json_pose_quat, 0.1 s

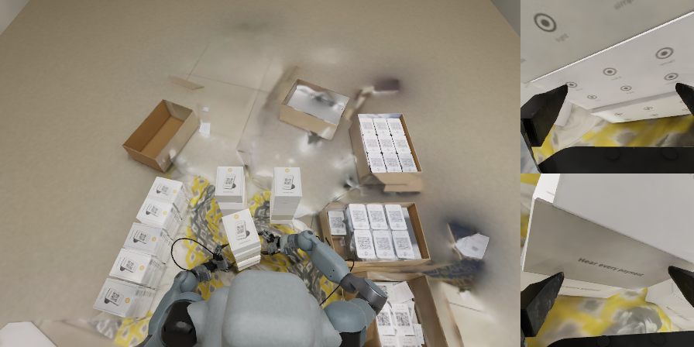R 345 45 137, 1 85 -53, 75 34 56, 101. L 290 166 139, 59 -61 -53, -80 -36 -48, 101. Camera 47 19 1499, 48 2 -88, 7 -100 1
{"right": {"position": [0.345, 0.045, 0.137], "rotation": [0.196, -0.365, -0.793, -0.446], "gripper": 0.101}, "left": {"position": [0.290, 0.166, 0.139], "rotation": [0.048, 0.667, -0.564, 0.484], "gripper": 0.101}}

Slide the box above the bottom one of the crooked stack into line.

{"right": {"position": [0.348, 0.027, 0.119], "rotation": [0.197, -0.363, -0.795, -0.445]}, "left": {"position": [0.278, 0.183, 0.119], "rotation": [0.045, 0.669, -0.564, 0.481]}}
